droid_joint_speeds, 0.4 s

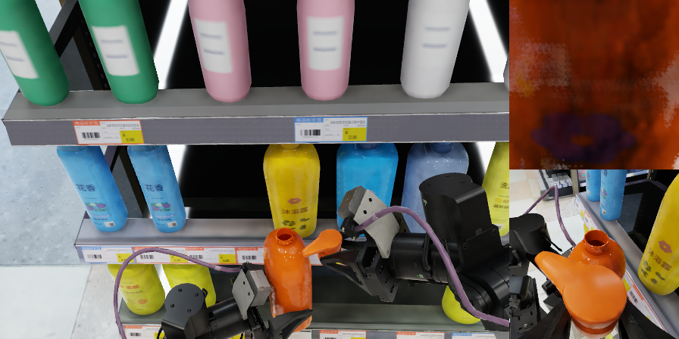R joints 29 61 92 -61 -35 -19, 176 -19 434, 33 84 -43, 93 -37 -1, 31. L joints -15 38 18 19 49 0, 205 43 266, 44 -90 -1, -90 -44 2, 79. Camera -246 5 1077, 66 11 -74, 7 -99 -8

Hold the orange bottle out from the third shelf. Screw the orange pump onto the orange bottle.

[0.01, 0.51, 0.58, -0.19, -0.33, -0.28, 1.00, 0.00, 0.00, 0.00, 0.00, 0.00, 0.00, 0.57]
